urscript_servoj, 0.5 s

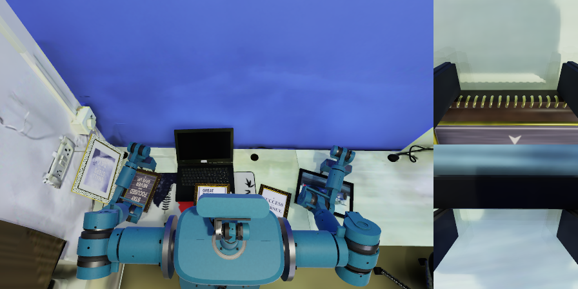R joints 138 -84 114 55 -14 -93 -5, 506 -647 22, 14 -6 -99, 30 95 -1, 72. L joints -110 -79 108 -85 -15 95 -4, 520 466 21, 9 -1 -100, -22 -97 -1, 72. Camera -108 33 1328, 53 1 -85, 2 -100 1
servoj([2.4090, -1.4744, 1.9842, 0.9618, -0.2456, -1.6240, -0.0917]) # right
rq_move(0) # right
servoj([-1.9160, -1.3847, 1.8922, -1.4793, -0.2699, 1.6627, -0.0742]) # left
rq_move(0) # left

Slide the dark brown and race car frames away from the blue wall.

servoj([2.1841, -1.5724, 2.0003, 1.3770, -0.2562, -1.8434, -0.1336]) # right
servoj([-1.6833, -1.3418, 1.8262, -1.8226, -0.2628, 1.8837, -0.1488]) # left
